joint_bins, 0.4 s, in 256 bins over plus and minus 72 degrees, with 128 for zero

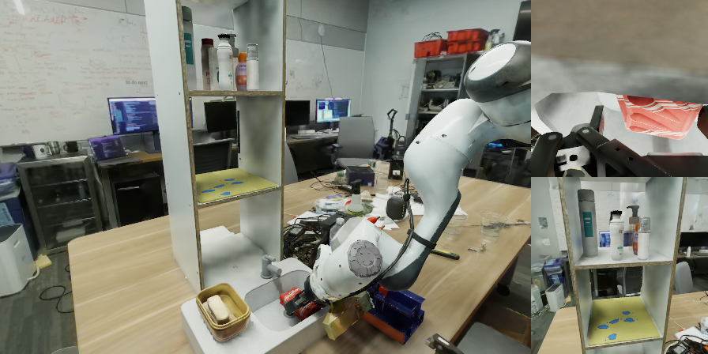R joints -56 58 44 -130 -153 139 110, 544 -20 41, 62 -14 -77, 3 99 -15, 81. Camera 73 432 596, 79 -55 -28, -57 -82 0

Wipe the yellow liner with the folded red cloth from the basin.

128 129 129 128 129 127 126 92
